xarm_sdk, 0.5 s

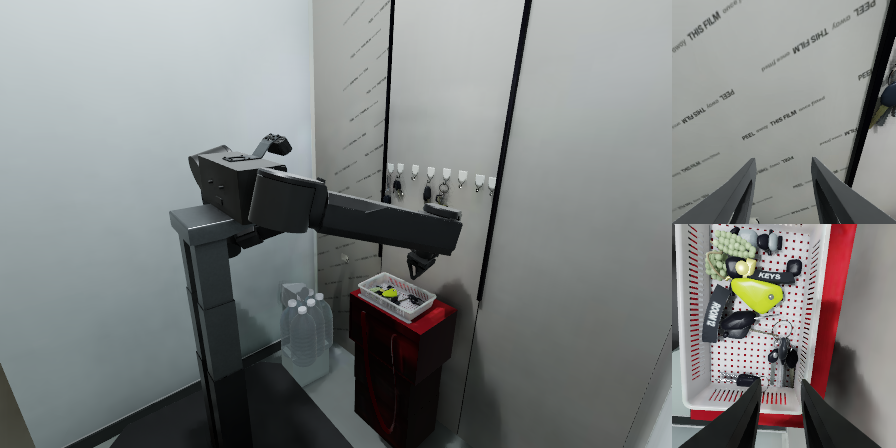R 648 -124 311, -1 26 -97, 99 16 3, 30. L 614 269 488, 100 6 -2, 6 -100 -1, 42. Base. Camera -209 -788 878, 57 74 -34, 79 -61 0
right.set_servo_cartesian([647.7, -124.1, 310.8, 178.4, -14.8, 99.4])
right.set_gripper_position(255)
left.set_servo_cartesian([614.5, 269.4, 488.3, -164.8, -88.8, -11.8])
left.set_gripper_position(360)
base.move(0.0, 0.0, 0.0)

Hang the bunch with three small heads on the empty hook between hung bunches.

right.set_servo_cartesian([652.4, -126.0, 294.9, 179.5, -13.3, 100.5])
right.set_gripper_position(264)
left.set_gripper_position(370)
